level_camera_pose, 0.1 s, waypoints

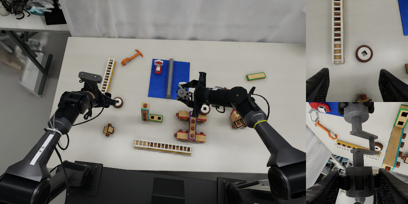R 131 728 351, -66 64 40, -19 37 -91, 48. L -194 760 350, 10 87 49, 98 0 -21, 62. Camera 950, 2 92 39, 100 -2 0
R533682338434564540481537409048 L452690337510587549598500479062

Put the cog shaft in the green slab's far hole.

R523690333423559523484517403005 L452690338510586549598500480063
